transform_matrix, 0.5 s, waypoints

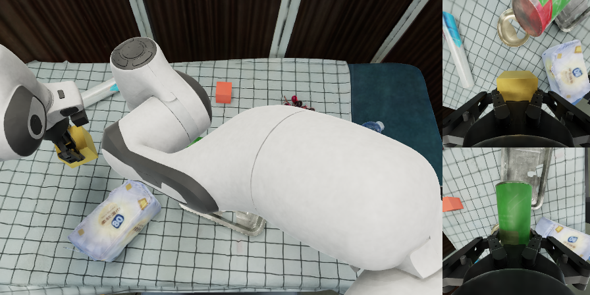R 511 127 170, 1 2 -100, -96 29 0, 64. L 497 351 173, -1 0 -100, -89 -45 1, 57. Camera 208 -14 846, 39 1 -92, 1 -100 0
right matrix: -0.286 -0.958 0.009 0.511 -0.958 0.286 0.023 0.127 -0.025 -0.002 -1.000 0.170; gripper: 0.064
left matrix: 0.447 -0.895 -0.006 0.497 -0.895 -0.447 -0.002 0.351 -0.001 0.006 -1.000 0.173; gripper: 0.057

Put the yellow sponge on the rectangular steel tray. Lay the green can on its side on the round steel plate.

right matrix: -0.315 -0.949 0.000 0.582 -0.949 0.315 -0.002 0.192 0.002 0.000 -1.000 0.099; gripper: 0.024
left matrix: 0.439 -0.899 -0.004 0.489 -0.899 -0.439 -0.005 0.357 0.003 0.006 -1.000 0.175; gripper: 0.017
